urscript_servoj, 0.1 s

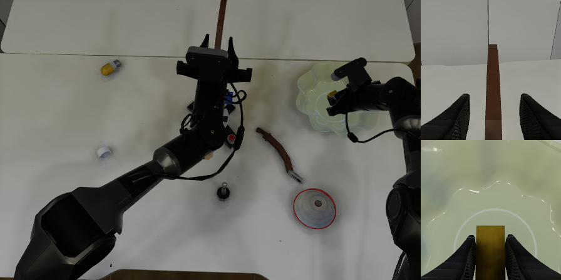R joints -7 142 -115 26 47 -56, 578 -298 55, 43 29 -85, 57 -82 2, 22. L joints -41 129 -103 -69 -41 61, 562 7 263, 100 -4 -8, -4 -100 -1, 39. Camera 106 -16 863, 38 3 -93, 9 -100 0
servoj([-0.1301, 2.4731, -2.0100, 0.4470, 0.8159, -0.9761]) # right
rq_move(200) # right
servoj([-0.7226, 2.2525, -1.8005, -1.2124, -0.7220, 1.0718]) # left
rq_move(155) # left

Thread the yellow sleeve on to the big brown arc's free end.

rq_move(255) # right
servoj([-0.7058, 2.2701, -1.8460, -1.2347, -0.6876, 1.1035]) # left
rq_move(158) # left
